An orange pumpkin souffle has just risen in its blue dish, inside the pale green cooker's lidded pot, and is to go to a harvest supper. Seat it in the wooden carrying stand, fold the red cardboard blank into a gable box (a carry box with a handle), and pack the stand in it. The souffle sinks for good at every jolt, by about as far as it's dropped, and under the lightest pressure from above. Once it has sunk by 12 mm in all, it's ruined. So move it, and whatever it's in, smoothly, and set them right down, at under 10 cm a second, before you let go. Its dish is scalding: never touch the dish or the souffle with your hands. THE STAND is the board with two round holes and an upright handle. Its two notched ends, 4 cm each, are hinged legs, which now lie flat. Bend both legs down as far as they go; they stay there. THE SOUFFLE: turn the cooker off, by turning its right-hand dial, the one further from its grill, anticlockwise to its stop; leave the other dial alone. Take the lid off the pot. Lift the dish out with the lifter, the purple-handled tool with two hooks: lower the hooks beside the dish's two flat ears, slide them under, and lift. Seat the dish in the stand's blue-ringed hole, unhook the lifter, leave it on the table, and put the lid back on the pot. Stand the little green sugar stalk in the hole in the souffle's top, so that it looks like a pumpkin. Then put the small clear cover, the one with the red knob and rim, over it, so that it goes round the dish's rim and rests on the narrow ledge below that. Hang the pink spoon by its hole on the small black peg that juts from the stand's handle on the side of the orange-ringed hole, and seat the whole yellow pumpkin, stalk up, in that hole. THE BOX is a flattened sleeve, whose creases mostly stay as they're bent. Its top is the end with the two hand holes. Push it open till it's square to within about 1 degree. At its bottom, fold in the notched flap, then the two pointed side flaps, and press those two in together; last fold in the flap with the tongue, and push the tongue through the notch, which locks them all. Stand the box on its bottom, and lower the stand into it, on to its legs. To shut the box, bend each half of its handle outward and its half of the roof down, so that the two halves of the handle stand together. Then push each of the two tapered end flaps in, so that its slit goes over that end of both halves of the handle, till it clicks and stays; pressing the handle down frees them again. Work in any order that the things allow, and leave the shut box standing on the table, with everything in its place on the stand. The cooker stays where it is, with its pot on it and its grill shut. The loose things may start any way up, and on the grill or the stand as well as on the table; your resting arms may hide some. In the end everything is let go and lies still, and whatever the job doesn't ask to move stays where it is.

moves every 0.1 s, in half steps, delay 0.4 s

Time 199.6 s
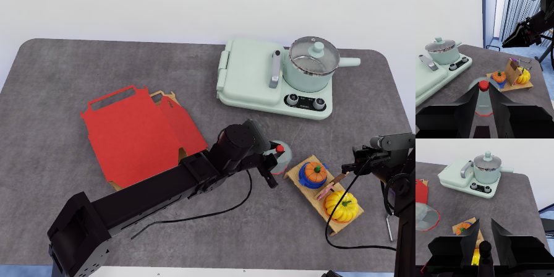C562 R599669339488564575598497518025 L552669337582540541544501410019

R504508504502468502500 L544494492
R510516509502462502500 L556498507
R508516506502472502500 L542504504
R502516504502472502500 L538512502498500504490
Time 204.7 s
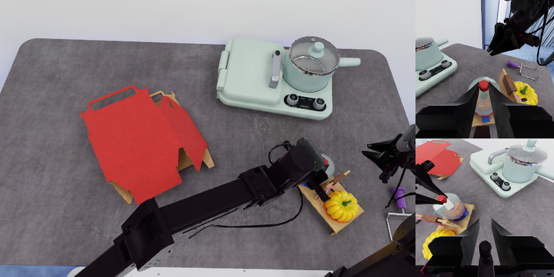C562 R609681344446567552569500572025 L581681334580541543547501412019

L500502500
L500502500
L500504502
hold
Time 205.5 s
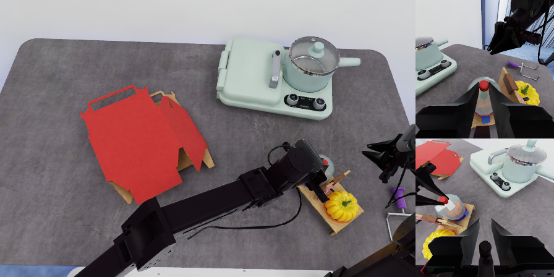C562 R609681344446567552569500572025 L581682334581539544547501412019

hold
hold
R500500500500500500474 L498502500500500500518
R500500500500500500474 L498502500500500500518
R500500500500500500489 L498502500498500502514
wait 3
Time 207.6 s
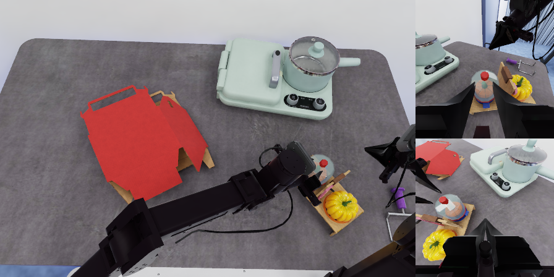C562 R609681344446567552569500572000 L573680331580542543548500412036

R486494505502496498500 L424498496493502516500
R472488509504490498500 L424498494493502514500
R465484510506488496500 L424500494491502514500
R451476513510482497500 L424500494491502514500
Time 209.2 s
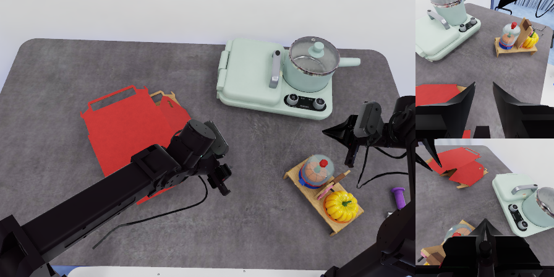C562 R578672352432563538538486591000 L515676330559573534550500413036

R433508525514476493500 L424508490491504514500
R433510525514476493500 L424508490491504514500
R435516525516476493500 L425508488491504514500
R437522525516476493500 L425508488491504514500
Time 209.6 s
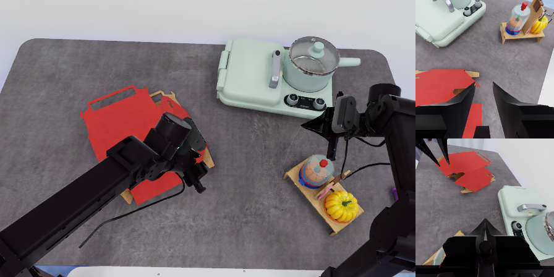C562 R564671355428562531523479595000 L500678331552580530550500414036

R439524525514476493500 L425510488491504514500
R441526525514478493500 L427510488491506514500
R441530525514478493500 L427510488491506514500
R441534525514478493500 L427510488491504512500
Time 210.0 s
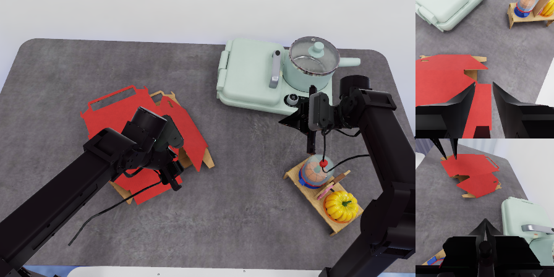C562 R550674359424561523507472596000 L485679331543586526551500414036

R465522518512488495500 L456504490494504508500
R465522516512488495500 L456506490494504508500
R455530520512484495500 L442510491493504510500
R445542523512480493500 L424514492491502514500
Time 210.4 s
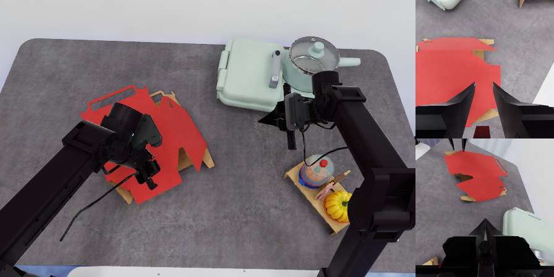C562 R538680362423562516492466594000 L470682331535591521551501414036

R463526514510486495500 L454510490493504510500
R467524516510488495500 L454510490493504510500
R459532522512484495500 L442512491493504512500
R447546523512482493500 L424516492491502514500
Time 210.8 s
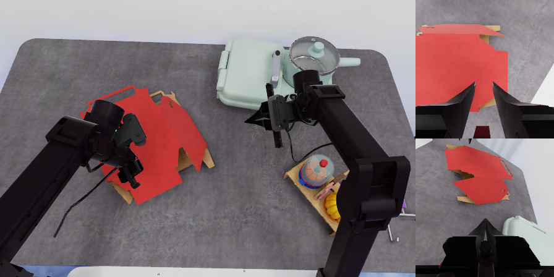C562 R529685365422562511482462591000 L459683331529594518551500414036

R461530512510486495500 L454508492494504508500
R467524514510488497500 L456508492494504508500
R465528520512486497500 L444510491493504512500
R457542518510484495500 L426516492491502514500
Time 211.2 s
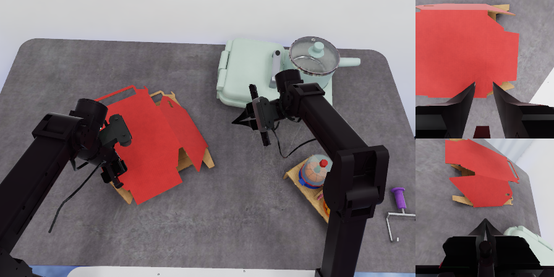C562 R521692368423563506472458587000 L448686330522596514551501414036

R468530508508488494500 L454508492494504508500
R480518507506492496500 L462506492494504508500
R485512509506494496500 L462506492494504508500
R489516509504496496500 L456510490494502508500
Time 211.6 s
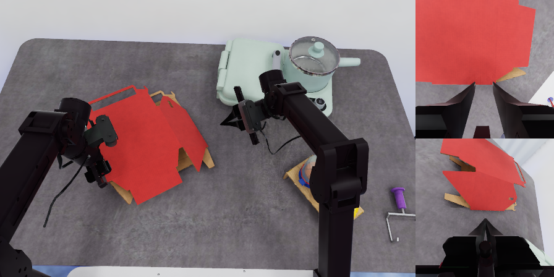C562 R514697370423564502464455582000 L437688330516598510551501414036

R490516507504496496500 L464508490494502506500
R492512508504496496500 L472506491494502504500
R492508506 L484502491
R496506504 L490500491498502502500
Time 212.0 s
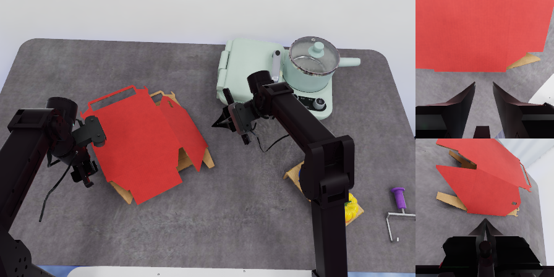C562 R509701371424564499459453578000 L428690330510599507551501414036

R500506502 L490500491498502502500
R502506504 L486502491496502502500
R502506504 L486502491
R500506502 L488502493496502502500
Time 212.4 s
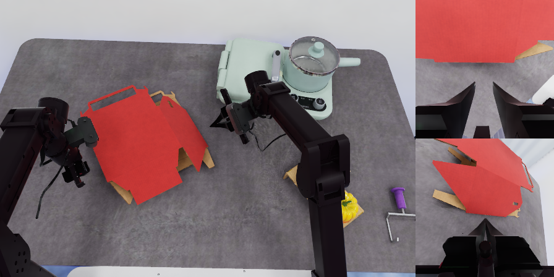C562 R507702371424565498457453577000 L423692330507600505551501414036

R500506502 L488502493
R502506504 L494500492
R502506504 L498500492
R500506504 L504500492
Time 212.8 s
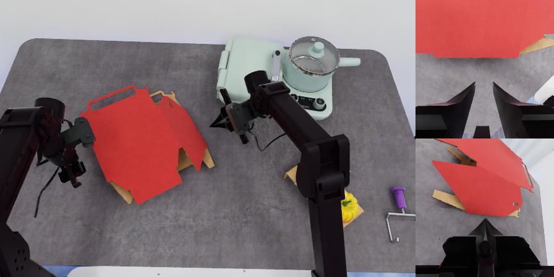C562 R507702371424565498457452577000 L420692330505600504551501414036

R500506502 L504498492
R502506504 L504498492
R502506504 L504500492
R502506504 L504500492
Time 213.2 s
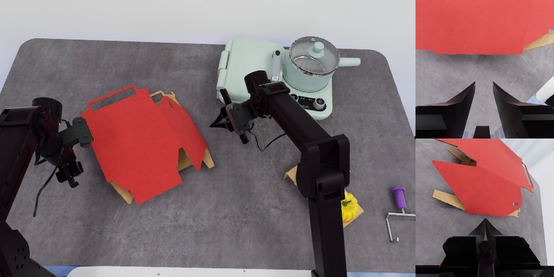C562 R507702371424565498457452577000 L418692330504600504551502414036

R500506502 L504498492
R500506502 L504498492
R502506504 L504500492
R502506504 L504500492
R500506504 L504498492
R500504504 L504498492
R502504504 L504500492
R502506502 L504498492
R500506504 L504498492
R500506504 L504498492
R502506504 L504498492
R502504504 L504498492
R500506502 L504498494
R500506504 L504500494
R502506504 L504500494
R502506504 L502498494
R500504504 L502498494
R500506504 L504500494
R502506504 L504500496
R502504504 L504498496
R492526506 L512512501498502500535
R482546505502500494500 L520528505500502500535
R472562505500502492500 L528546509500500500521
R468564504501502490500 L529554516
R474542503502502492500 L529540518
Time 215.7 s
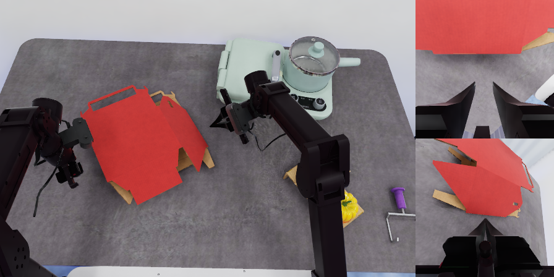C562 R507702372424565498457452577000 L418693330504600503550501413042

R480522499 L527522517
R486508501 L525508515
R492504502 L523504513
R496502504 L519500511
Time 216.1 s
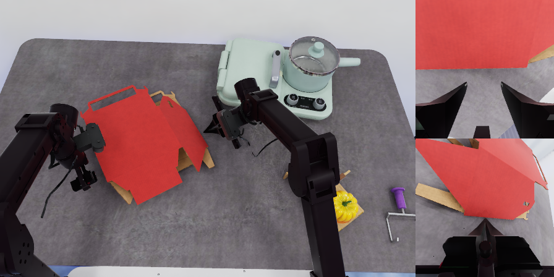C562 R502712371426567497455454577000 L423701331504600502549500413070

R498504502 L518500509
R500504502 L516500509498500502500
L518500509496500504500
R500502502 L524500509
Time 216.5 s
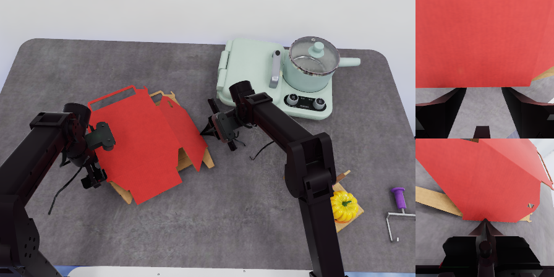C562 R500714371426568498455454577000 L428703334504600503549500413070

L530500510500500498500
R498504500 L531494512500500496500
R498504498 L533486514500500496500
R496504498 L535484514
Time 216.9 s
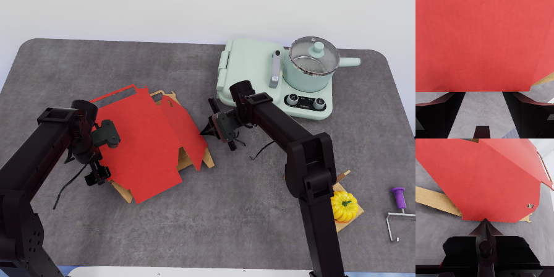C562 R500714371426568498456454577000 L429703335499600501549501413070

R494506496 L535486514500500496500
R490506493 L531486512
R484504491 L528486509498500496500
R475504485 L522484505498500498500
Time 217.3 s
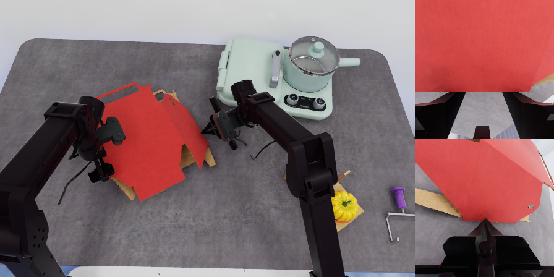C562 R501713372426568499456453577000 L431701337496600499549501413070

R467504478 L518484501
R459506474 L512484499
R459508472 L512486499498500496500
R471510476 L514492499
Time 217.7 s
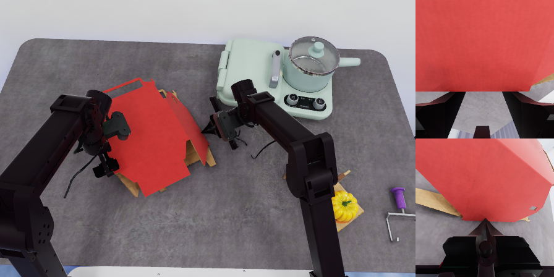C562 R501713372427568500457453577000 L434698339494600498549501413070

R473510477 L514496499
R475508477 L516496501
R475508479 L516496501
R475504481 L514498501
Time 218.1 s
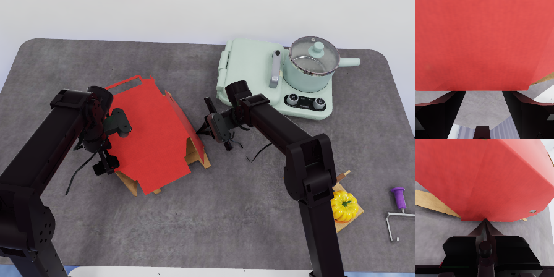C562 R497712371426568501457452576000 L434695338493600497550501413070

R479504483 L514500501
R481504483 L514500501
R481502485 L514500501
R481500485 L512500501
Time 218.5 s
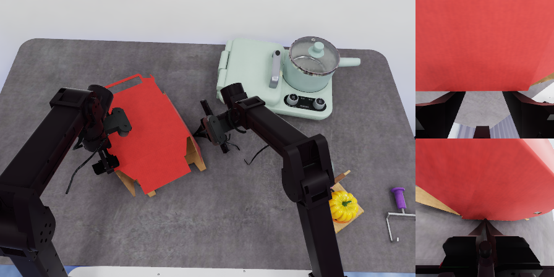C562 R494713369427569500456453577000 L434694338493600497550501413070

R481498487 L512500503
R481498487 L512500503
R483498489 L512500503
R484496491 L510500501
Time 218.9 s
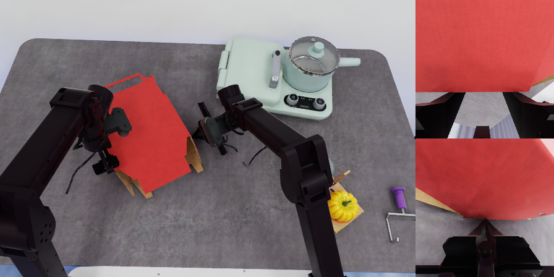C562 R493714367428569500456454577000 L434694338493600497550501413070

R488496493 L510502501
R488496493 L510502501
R488496493 L510500501
R488496493 L508502500
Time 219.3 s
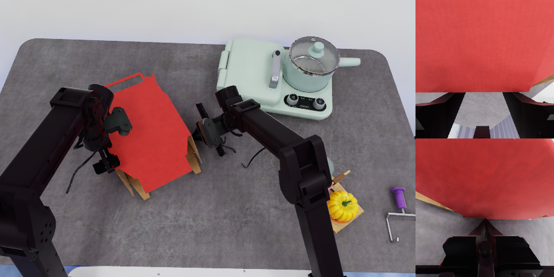C562 R492714367428569499456454577000 L435693339493600497550501413070

R488496493 L508502500
R490496493 L508502500
R494496498 L508502500
L508502500
L508500500
L506500500
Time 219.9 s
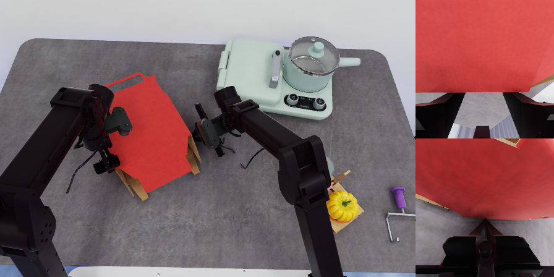C562 R490714366428569499455454577000 L435693339494600497550501413070

hold
hold
hold
hold
